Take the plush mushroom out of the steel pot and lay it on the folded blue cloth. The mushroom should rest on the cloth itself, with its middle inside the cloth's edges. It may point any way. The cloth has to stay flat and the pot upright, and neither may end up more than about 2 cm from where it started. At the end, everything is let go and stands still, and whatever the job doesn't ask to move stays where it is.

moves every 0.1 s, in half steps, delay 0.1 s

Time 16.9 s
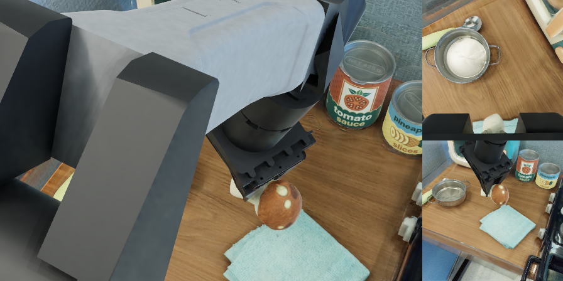C554 R508638333474592531579502561013

R514526463500490504500
R507536472500492506500
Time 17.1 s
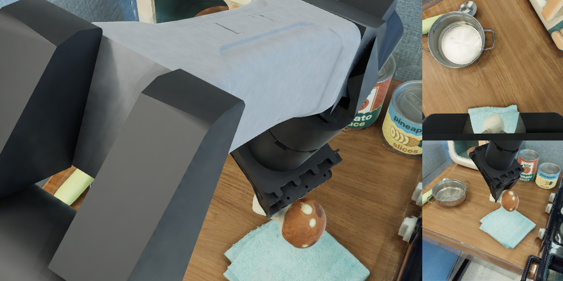C554 R512639329474592530579502561013

R509542474500494506500
R515542477
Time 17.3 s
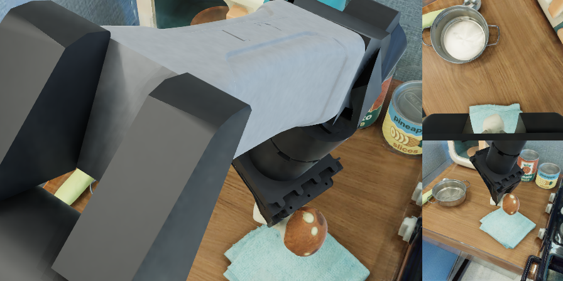C554 R513641327473592530577503563013

R513542481
R507542486
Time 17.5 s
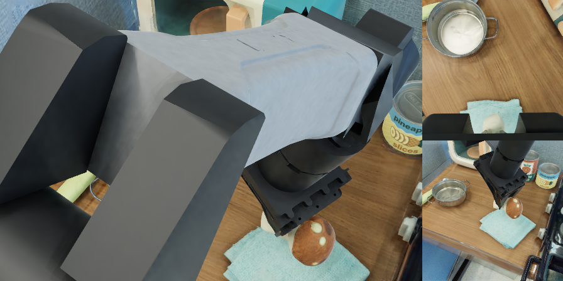C554 R515642326473592530578502563013

R501536486500496504500
R498534490
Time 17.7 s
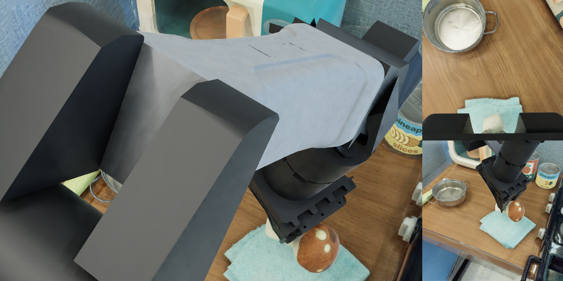C554 R516644325473592530577502563013

R496534490
R496536492
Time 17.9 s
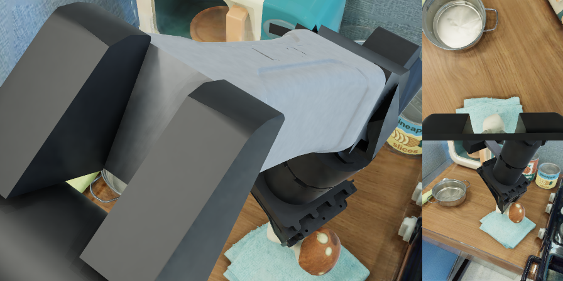C554 R516645325473592530577501564013

R494538490500500506500
R494532490500500506500
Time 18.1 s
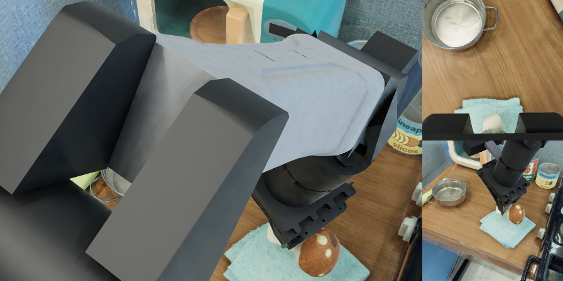C554 R516647325473592530576501564013

R494526490500500506500
R494522492498500506500
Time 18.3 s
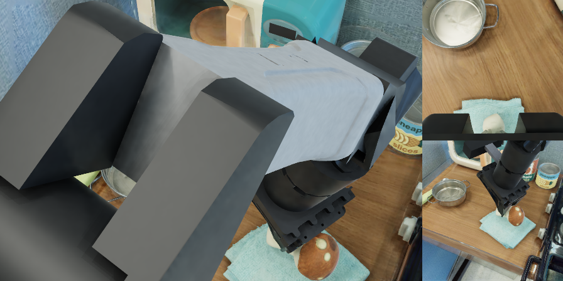C554 R516648325473592530577501564013

R494520492498500506500
R492520490498500506500
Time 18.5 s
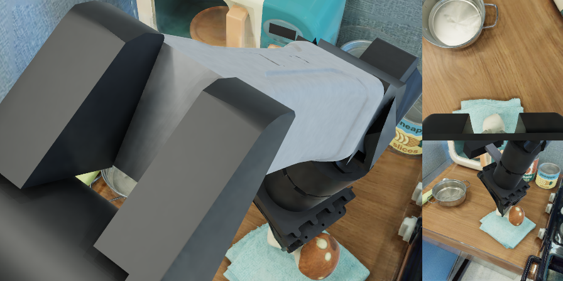C554 R516648325473592530577501564013

R494518490498500506500
R494516490
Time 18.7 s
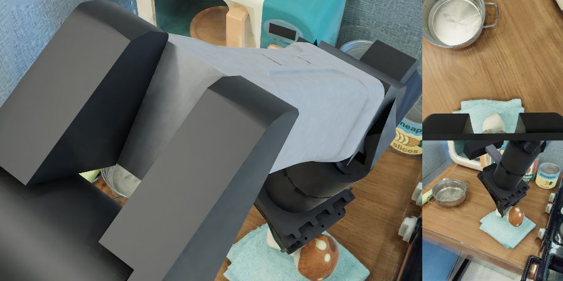C554 R516649325473591530577502564013

R494512492
R496506496
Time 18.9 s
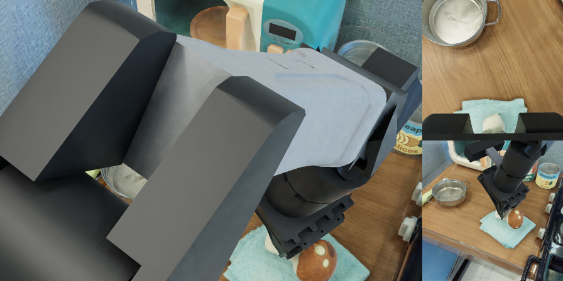C554 R516650324471591529577503564013

hold
hold
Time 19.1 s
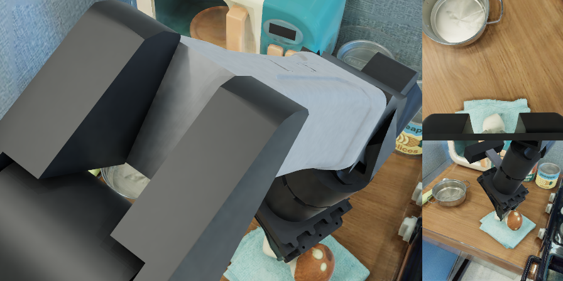C554 R515650324471591529577504564013

hold
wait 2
R500498500500500500527
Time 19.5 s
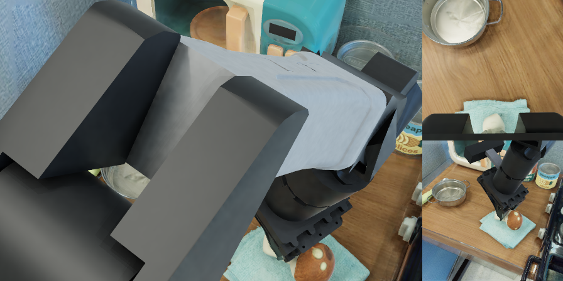C554 R515650324471591529576504564013

R500498500500500500527
R500500500500500500518
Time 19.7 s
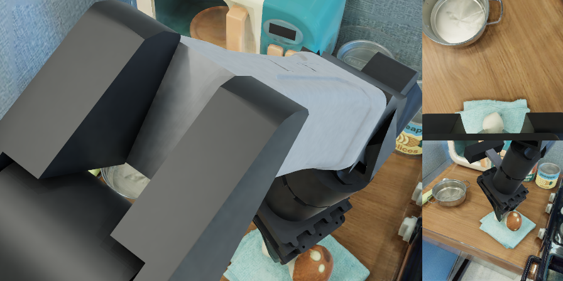C554 R515650324471591529576504564032

hold
hold
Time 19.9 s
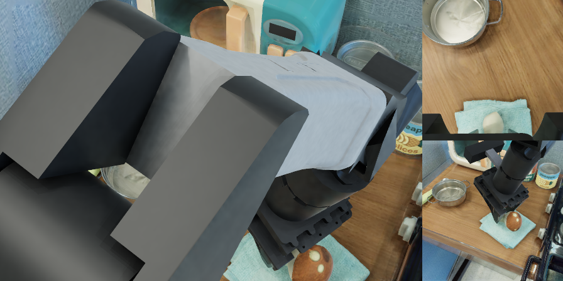C554 R515650324471591529576504564040

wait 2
R500474500500500500506
R500450500500500500506
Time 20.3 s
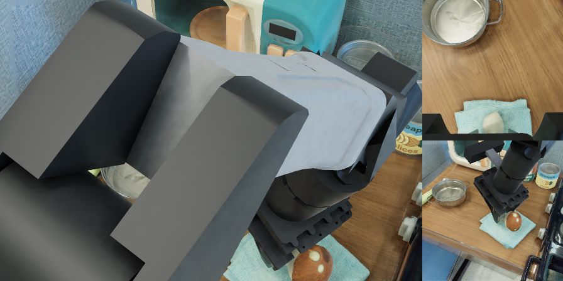C554 R515650324471591529576504564041

R500414500500500500518
R506384506504500498513
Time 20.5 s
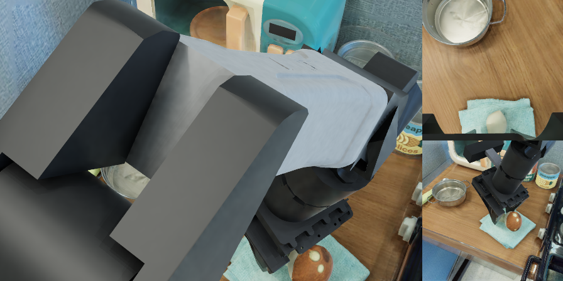C554 R515649323469591528576506564050

R506366508506500496521
R500364500504500498512
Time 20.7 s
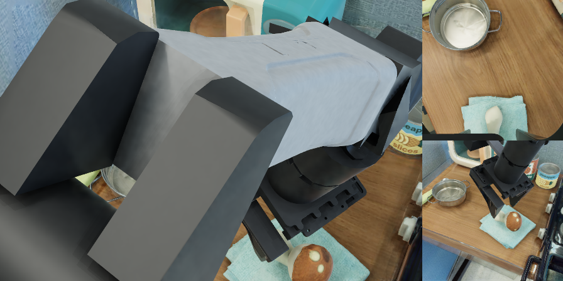C554 R516641325470591529576505564064

R492406490500500500508
R487446485
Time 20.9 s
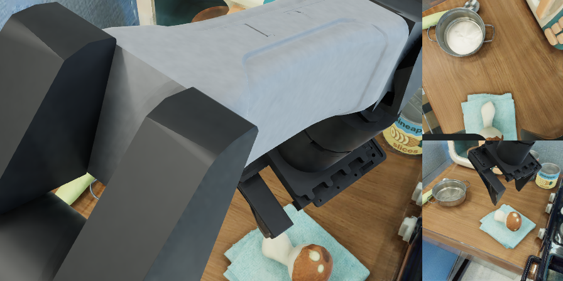C554 R517630326472591531576501564075

R485476483
R491482488
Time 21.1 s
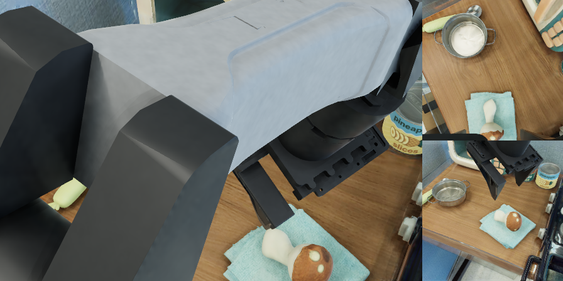C554 R516629325471591530576503564074

R498482496
R500482500
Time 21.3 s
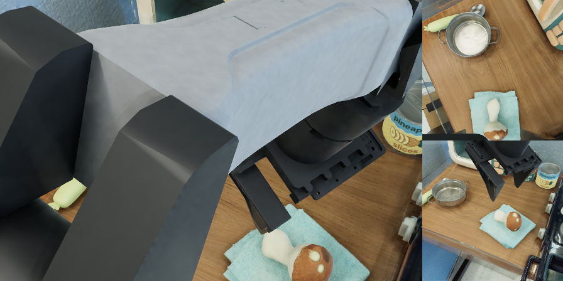C554 R516629324470591529576505564074

R502482502
R504482504
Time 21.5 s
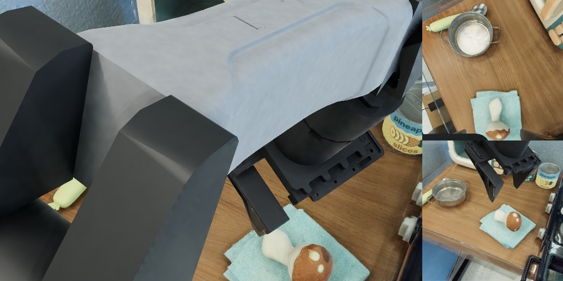C554 R515628324469591528576506564074

R504486506
R504492504
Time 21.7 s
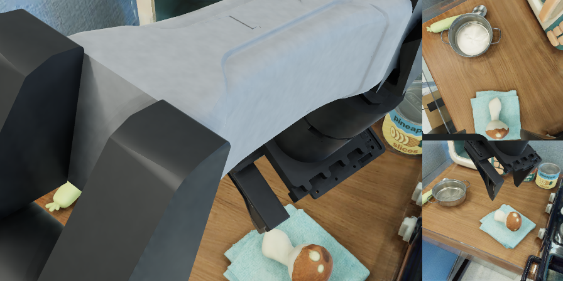C554 R515627324470591529576505564074

hold
hold
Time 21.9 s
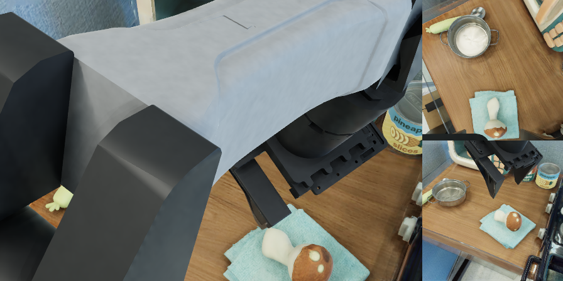C554 R516626324471591530576503564074

hold
hold
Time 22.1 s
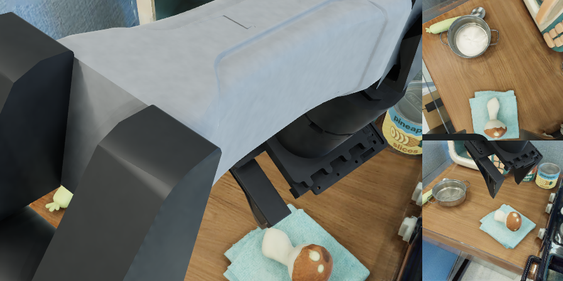C554 R516626324471591530576503564074

hold
hold
